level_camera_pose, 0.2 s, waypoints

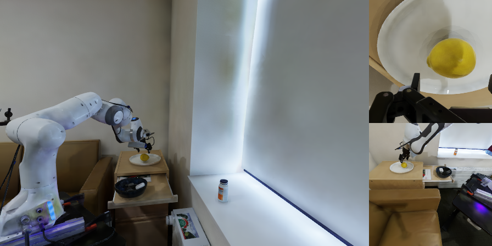R -319 484 1523, 11 87 48, -97 -1 23, 84. Camera 609, 0 15 99, 100 -3 0
R420621631511587548403499523084

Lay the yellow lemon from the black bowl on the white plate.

R418614624511589545403500523084
